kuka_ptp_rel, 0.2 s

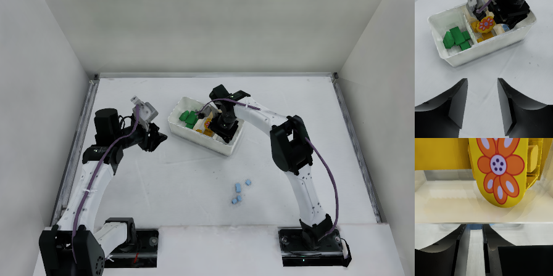R joints 34 133 111 -56 -7 -30, 390 -42 31, 9 21 -97, 90 -43 -1, 15. L joints -1 61 46 -15 44 22, 305 192 218, 61 -71 -36, -75 -66 2, 41. Camera -173 42 969, 52 -1 -86, -1 -100 0

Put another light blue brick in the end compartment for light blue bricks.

R: PTP_REL {A1 0.14, A2 -0.23, A3 -0.44, A4 0.43, A5 0.02, A6 0.09}
R: GRIP(0.0)
L: GRIP(40.1)
